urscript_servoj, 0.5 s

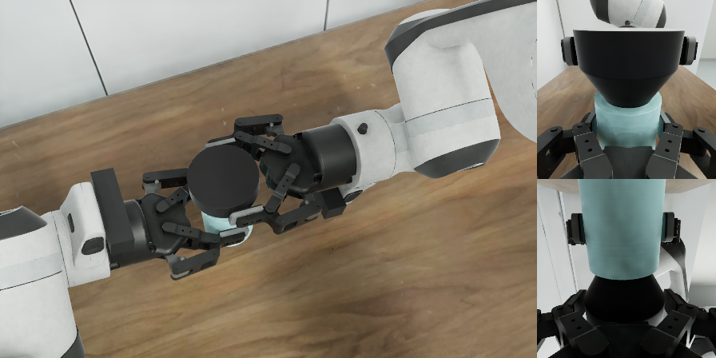R joints 0 25 -1 -130 93 80 -19, 481 7 178, 0 99 17, -100 -1 0, 85. L joints 19 23 -22 -132 -82 109 107, 483 4 104, 0 -98 -21, -100 0 0, 60. Camera 154 73 827, 43 -16 -89, -35 -94 0
servoj([0.0026, 0.4279, -0.0188, -2.2734, 1.6319, 1.4034, -0.3352]) # right
rq_move(1) # right
servoj([0.3349, 0.3933, -0.3836, -2.2981, -1.4233, 1.8983, 1.8600]) # left
rq_move(76) # left

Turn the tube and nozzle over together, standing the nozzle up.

servoj([-0.0379, 0.4803, 0.0180, -2.2610, 1.6864, 1.2522, -0.3608]) # right
rq_move(0) # right
servoj([0.3443, 0.3123, -0.3897, -2.3245, -1.4284, 1.8683, 1.8077]) # left
rq_move(196) # left
